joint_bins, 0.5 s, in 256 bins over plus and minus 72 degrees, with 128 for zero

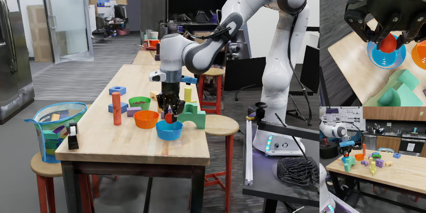R joints -10 -9 34 -142 6 135 -41, 423 186 85, -1 -1 -100, 87 -50 0, 44. Camera 202 1276 569, 22 -91 -36, -97 -24 0

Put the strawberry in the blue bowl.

128 138 128 125 120 139 134 11
